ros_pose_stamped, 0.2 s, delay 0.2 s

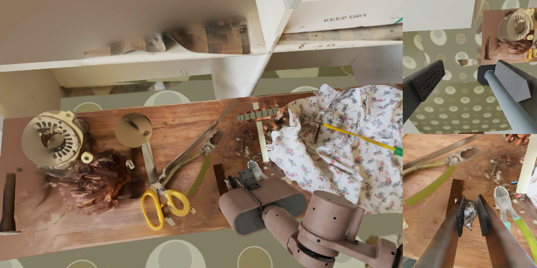R 480 -272 29, 55 14 -82, 26 -97 0, 18. L 466 379 347, 3 -3 -100, 1 -100 3, 82. Camera 310 -111 806, 35 -10 -93, -8 -99 8
right_pose: {position: {x: 0.4797, y: -0.2719, z: 0.0290}, orientation: {x: -0.946, y: -0.124, z: -0.296, w: 0.036}}
right_gripper: {position: 0.0179}
left_pose: {position: {x: 0.4663, y: 0.3792, z: 0.3474}, orientation: {x: 1.000, y: 0.007, z: 0.015, w: 0.017}}
left_gripper: {position: 0.0820}

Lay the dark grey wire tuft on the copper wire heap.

right_pose: {position: {x: 0.4763, y: -0.2479, z: 0.0853}, orientation: {x: -0.945, y: -0.139, z: -0.295, w: 0.039}}
right_gripper: {position: 0.0113}
left_pose: {position: {x: 0.4641, y: 0.3791, z: 0.3462}, orientation: {x: 1.000, y: 0.007, z: 0.015, w: 0.017}}
